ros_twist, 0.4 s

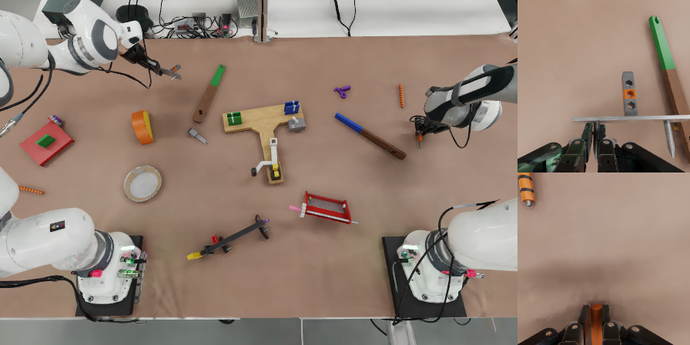R 456 -627 15, 0 0 -100, -17 -99 0, 13. L 693 433 112, 17 -31 -94, -48 -85 20, 7. Camera -53 19 934, 35 1 -94, 0 -100 -1

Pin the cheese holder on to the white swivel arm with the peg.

right_twist: {linear: {x: 0.000, y: 0.000, z: 0.000}, angular: {x: 0.00, y: 0.00, z: 0.00}}
right_gripper: {position: 0.000}
left_twist: {linear: {x: -0.072, y: -0.099, z: 0.041}, angular: {x: -0.13, y: 0.30, z: 0.34}}
left_gripper: {position: 0.000}
